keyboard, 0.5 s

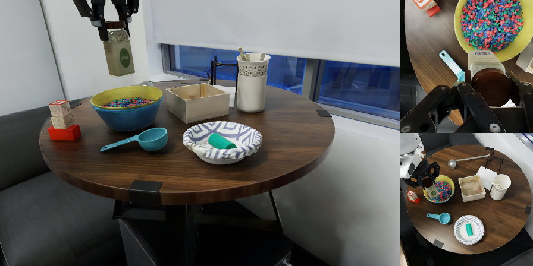R -170 34 551, 3 100 4, 68 -4 73, 44. Camera 258, -1 42 91, 100 3 0

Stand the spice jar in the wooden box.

> d94 f21 w94 x40
